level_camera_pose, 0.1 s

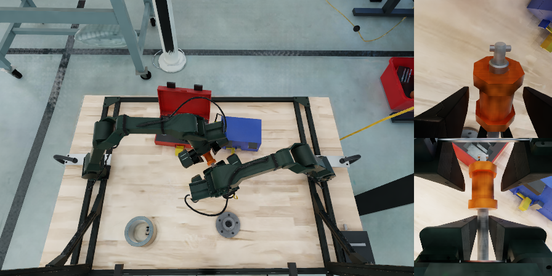R 35 889 300, -10 80 59, 86 -22 45, 14. L 13 880 340, 27 96 -5, 86 -22 46, 47. Camera 1007, 1 90 43, 100 -1 0
R509722325490580559586478545014 L503720335527596495586478546047

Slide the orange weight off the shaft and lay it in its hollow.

R509722325490580559586478546000 L503721335527596495586478546004
